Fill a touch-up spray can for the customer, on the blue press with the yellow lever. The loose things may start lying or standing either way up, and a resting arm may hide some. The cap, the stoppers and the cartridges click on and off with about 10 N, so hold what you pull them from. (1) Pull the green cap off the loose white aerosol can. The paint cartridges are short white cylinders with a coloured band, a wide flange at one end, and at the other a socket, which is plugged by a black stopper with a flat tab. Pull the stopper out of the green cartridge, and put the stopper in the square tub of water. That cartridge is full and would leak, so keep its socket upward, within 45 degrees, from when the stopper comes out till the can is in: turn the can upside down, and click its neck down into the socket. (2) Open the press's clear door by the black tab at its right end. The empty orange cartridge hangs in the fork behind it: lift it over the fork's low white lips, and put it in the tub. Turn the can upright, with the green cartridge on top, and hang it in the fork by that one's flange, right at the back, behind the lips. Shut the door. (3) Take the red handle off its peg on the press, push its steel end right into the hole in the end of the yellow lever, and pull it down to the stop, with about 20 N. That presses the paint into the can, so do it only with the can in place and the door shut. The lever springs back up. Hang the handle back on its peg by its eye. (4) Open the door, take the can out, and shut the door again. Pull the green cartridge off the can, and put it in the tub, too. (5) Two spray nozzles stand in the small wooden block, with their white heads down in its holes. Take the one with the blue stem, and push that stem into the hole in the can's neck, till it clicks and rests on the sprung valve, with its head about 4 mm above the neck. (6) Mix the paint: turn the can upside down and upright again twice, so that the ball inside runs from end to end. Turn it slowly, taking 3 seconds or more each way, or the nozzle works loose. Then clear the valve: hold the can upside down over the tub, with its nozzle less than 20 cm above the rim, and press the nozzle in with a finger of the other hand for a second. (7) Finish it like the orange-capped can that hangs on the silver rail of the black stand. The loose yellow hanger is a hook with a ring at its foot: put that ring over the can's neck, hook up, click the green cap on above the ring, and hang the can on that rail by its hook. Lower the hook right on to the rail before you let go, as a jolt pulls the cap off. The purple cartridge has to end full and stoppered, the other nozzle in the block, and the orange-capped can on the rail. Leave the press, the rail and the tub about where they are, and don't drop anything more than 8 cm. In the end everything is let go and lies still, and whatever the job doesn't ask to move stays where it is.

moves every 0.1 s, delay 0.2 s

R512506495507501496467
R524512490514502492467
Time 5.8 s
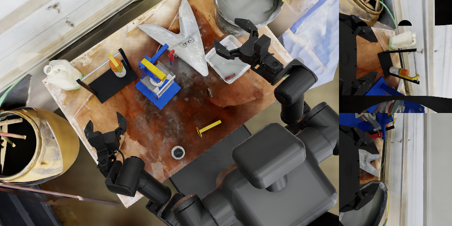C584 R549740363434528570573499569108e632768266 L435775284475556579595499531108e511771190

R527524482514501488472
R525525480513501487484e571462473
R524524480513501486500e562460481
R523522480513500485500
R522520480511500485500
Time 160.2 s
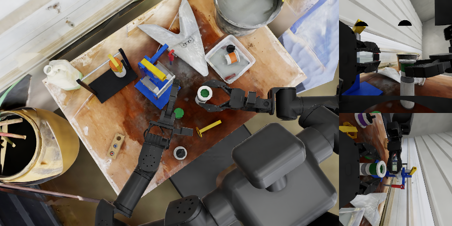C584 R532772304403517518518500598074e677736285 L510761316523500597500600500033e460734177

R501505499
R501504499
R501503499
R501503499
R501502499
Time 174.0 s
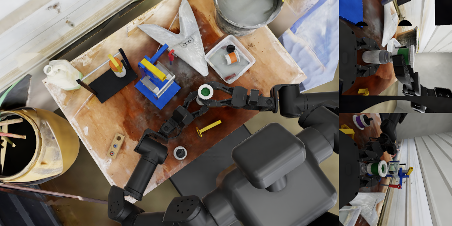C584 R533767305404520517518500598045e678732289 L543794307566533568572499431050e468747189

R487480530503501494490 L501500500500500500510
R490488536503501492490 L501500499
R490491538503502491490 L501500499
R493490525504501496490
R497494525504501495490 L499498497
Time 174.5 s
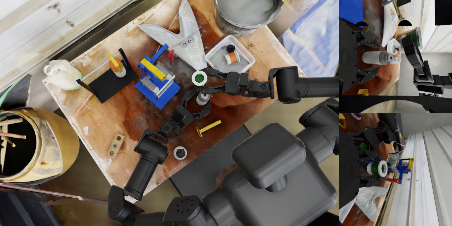C584 R527762318408534519520497598045e673731299 L542794307566533568572499431074e468747189

R501505531502501490490 L497497495
R500502540503502490490 L496496495
R499498526503501494490 L499496496
R503501523502500494490 L496493493
R509510527502500490490e491498511 L491489488
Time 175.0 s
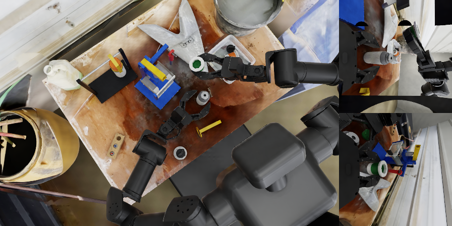C584 R527764333414547523520490597045e667731307 L541793306565533568572499431074e467745187

R512512535503501488490e489497513 L488488487
R513510532503501489490 L485486483499500500500
R516512529503500489490 L480485479498499501500
R518514527502500488490 L478486479
R522513525502500488490 L477489480497498501500
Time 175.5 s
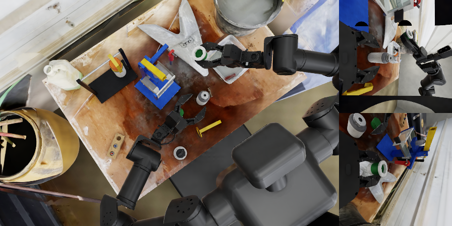C584 R531769345424560524518484597045e662730312 L535788301565534568572499431074e463740182

R523512521503499489490 L474492479495497501500
R525514520503499488490 L472493479495497502500
R516509512501499492490 L484496487497498501500
R517505507502499493490 L485496487497498501460
R525508504502498490490 L478495482495497502460
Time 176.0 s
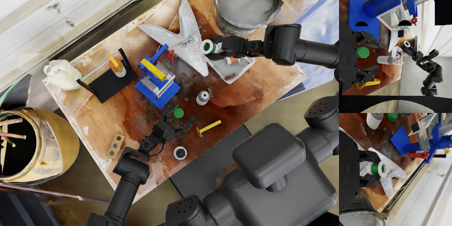C584 R542778355438574524512478597045e661724317 L521783290561540568576497435074e458726171

R529509503502497488490 L470495480495496503460
R517504503502498493490 L484497488497498501472
R511508495501498496490 L484498488497497501484
R512515486501497494490 L477497483495496502492
R515520482501496493490 L470497480494496503500
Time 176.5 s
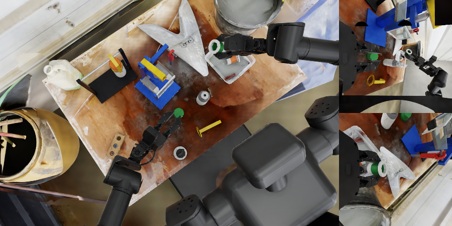C584 R552781357449582524505475597045e662719319 L510781283555547569579496439027e457715165

R509512488501497496490 L483497488497498502500
R504512496 L482498488497497502500
R501515500 L476497484495496502500
R502519498 L470498480494495503500
R501513498 L483498488497497501500
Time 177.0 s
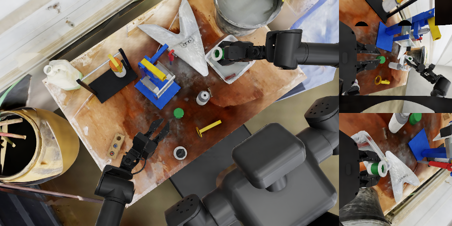C584 R557788352454585524499473596045e664718318 L497780274548555568584494446020e458702159

R501507499 L483498489497497501500
R500503500 L475499484495495502500
R500503500 L468499481494494503500e505470497
R500503500 L481500487496497502500e502480500
R500502499500500500518 L482501487496497502500
